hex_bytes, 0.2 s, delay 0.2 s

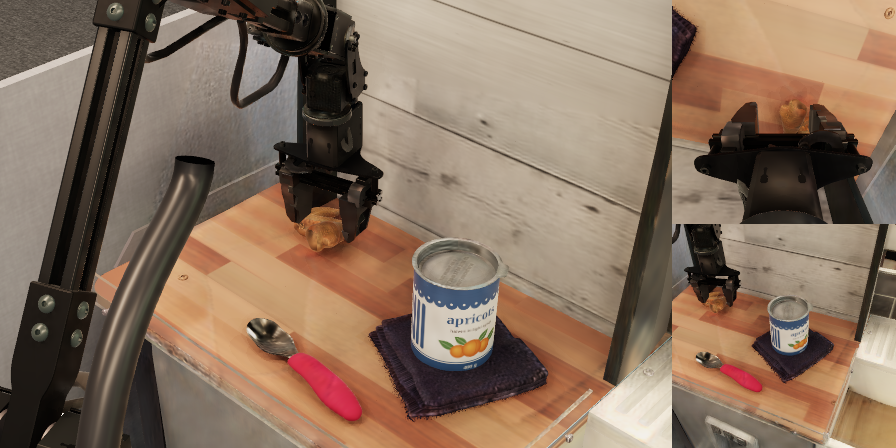R -7 499 771, 1 100 0, -86 1 51, 44. Camera 549, 0 55 83, 100 0 0

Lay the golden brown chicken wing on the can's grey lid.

800800800800800800210
